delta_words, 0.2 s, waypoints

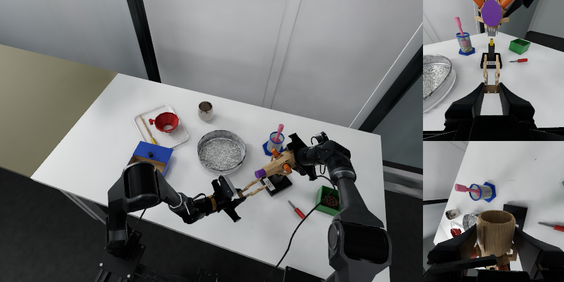R 280 759 462, -23 87 45, 41 50 -76, 64. L 99 858 365, 79 45 42, 47 0 -88, 29. Camera 928, 0 82 58, 100 1 0

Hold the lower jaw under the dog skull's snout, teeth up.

R left 1 down 2 near 1 tipaway 0 close 12 L up 1 tipaway 0 close 11
